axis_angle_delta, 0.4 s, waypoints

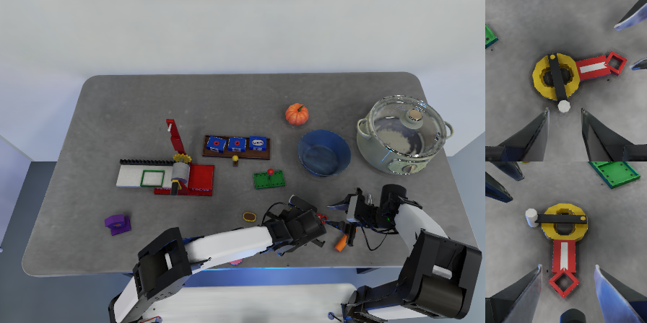R 267 -269 50, 28 69 -67, 93 -37 1, 43. L 242 -164 68, 47 -31 -82, -55 -83 0, 27. Camera -2 3 914, 47 -1 -88, -3 -100 0

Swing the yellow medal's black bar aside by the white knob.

right position: 0.2 1.0 -1.1; rotation: 0.15 -0.06 0.99 0.3; gripper: 4.2
left position: 0.4 -0.2 -1.3; rotation: 0.27 0.96 0.03 0.1; gripper: 2.6
